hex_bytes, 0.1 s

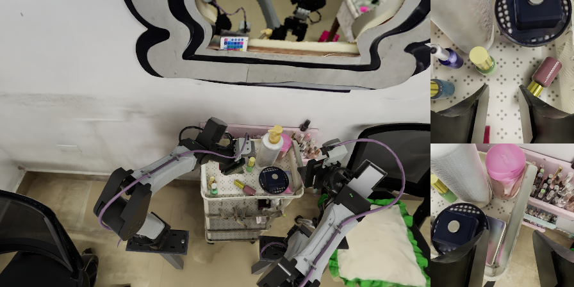R 316 709 360, -31 40 86, 94 2 34, 51. L 109 771 391, 85 53 2, 1 2 -100, 34. Camera 1016, 2 85 53, 100 -2 0

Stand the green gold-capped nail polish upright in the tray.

8008008008008008006747E880C7F672B7D28589E0
